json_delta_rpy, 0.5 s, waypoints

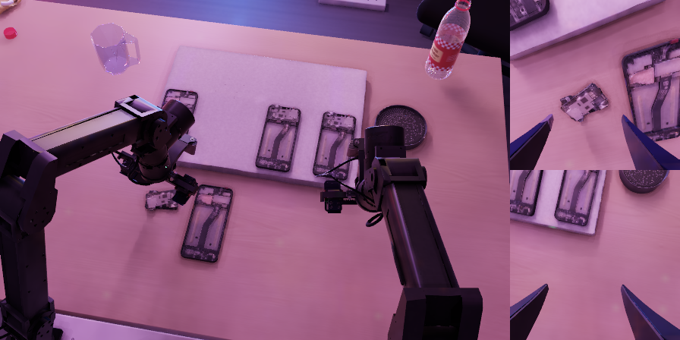R 328 -242 129, 39 8 -92, 18 -98 -1, 86. L 330 152 44, 5 1 -100, -34 -94 -2, 80. Camera -227 -137 1066, 53 9 -84, 17 -99 0

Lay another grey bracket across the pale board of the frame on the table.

{"right": {"position": {"x": -0.2, "y": -0.1, "z": -0.1}, "grip": 1.00}, "left": {"position": {"x": 2.1, "y": 8.9, "z": -0.9}, "rotation": {"roll": -0.6, "pitch": 3.4, "yaw": -13.2}}}
